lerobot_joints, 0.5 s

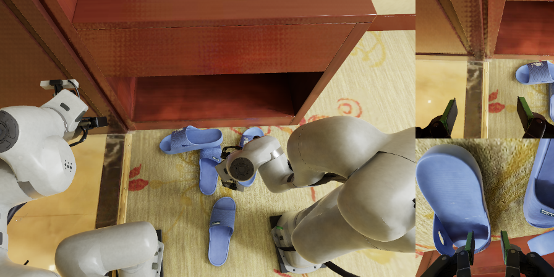R joints 33 -7 -1 -166 -80 159 -51, 307 -126 80, 41 -15 -90, 34 94 0, 41. L joints 5 -63 6 -160 1 126 10, 350 361 409, 50 -1 -87, -1 -100 1, 87. Camera -31 43 1086, 40 -4 -92, -11 -99 0
{"right_j1.pos": 32.7, "right_j2.pos": -6.8, "right_j3.pos": -0.9, "right_j4.pos": -166.0, "right_j5.pos": -80.2, "right_j6.pos": 159.5, "right_j7.pos": -50.6, "right_grip.pos": 47, "left_j1.pos": 4.7, "left_j2.pos": -63.5, "left_j3.pos": 6.5, "left_j4.pos": -160.2, "left_j5.pos": 0.7, "left_j6.pos": 125.8, "left_j7.pos": 10.0, "left_grip.pos": 99}

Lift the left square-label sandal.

{"right_j1.pos": 30.6, "right_j2.pos": 1.5, "right_j3.pos": -1.8, "right_j4.pos": -161.2, "right_j5.pos": -89.8, "right_j6.pos": 161.0, "right_j7.pos": -42.7, "right_grip.pos": 48, "left_j1.pos": 4.7, "left_j2.pos": -63.5, "left_j3.pos": 6.5, "left_j4.pos": -160.2, "left_j5.pos": 0.7, "left_j6.pos": 125.8, "left_j7.pos": 10.0, "left_grip.pos": 99}
